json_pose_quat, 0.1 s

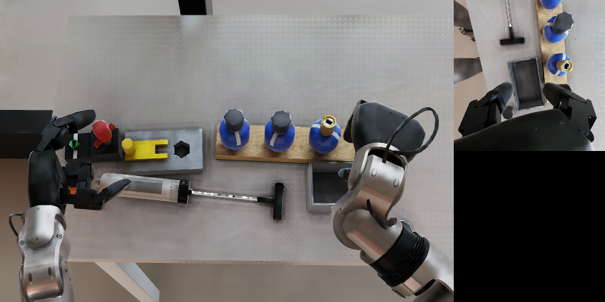R 309 -144 140, 6 25 -97, 99 -17 2, 42, tips -13 57 130, -14 107 127, -47 42 59. L 313 187 156, 50 -86 -2, 86 50 0, 96, tips 17 29 123, 16 142 132, 45 42 56. Camera 8 -4 865, 39 4 -92, 2 -100 -3
{"right": {"position": [0.309, -0.144, 0.140], "rotation": [0.078, -0.758, -0.639, -0.105], "gripper": 0.042, "thumb": [-0.013, 0.057, 0.130], "index": [-0.014, 0.107, 0.127], "middle": [-0.047, 0.042, 0.059]}, "left": {"position": [0.313, 0.187, 0.156], "rotation": [0.608, 0.357, 0.619, -0.347], "gripper": 0.096, "thumb": [0.017, 0.029, 0.123], "index": [0.016, 0.142, 0.132], "middle": [0.045, 0.042, 0.056]}}

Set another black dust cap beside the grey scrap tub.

{"right": {"position": [0.329, -0.119, 0.139], "rotation": [0.087, -0.726, -0.676, -0.096], "gripper": 0.048, "thumb": [-0.013, 0.058, 0.129]}, "left": {"position": [0.313, 0.187, 0.157]}}
